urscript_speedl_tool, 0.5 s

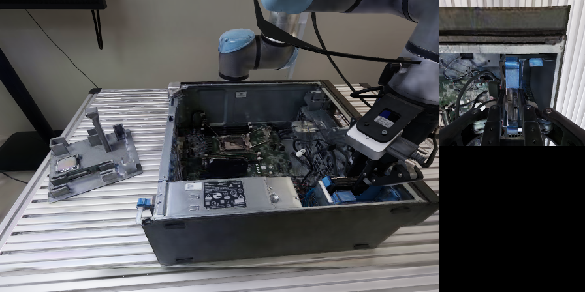R 246 300 242, 0 100 0, 8 0 -100, 22. Camera 469, 1 69 73, 100 -2 0

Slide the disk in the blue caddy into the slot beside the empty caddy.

speedl(in_tool([0.000, -0.001, 0.001, 0.00, 0.00, 0.00]), a=5)
rq_move(147)
